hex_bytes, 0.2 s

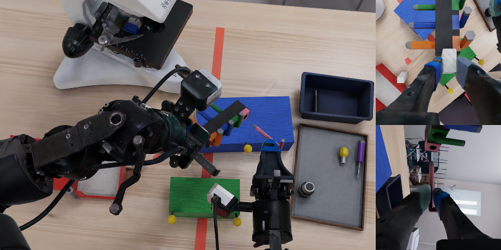R 132 706 231, 4 9 99, -6 -99 9, 5. L 14 664 229, 42 87 25, 70 -13 -70, 14. Camera 890, 0 94 35, 100 0 0

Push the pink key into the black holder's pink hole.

84181F8347D78197CFFFF7F5801807800800800FFF
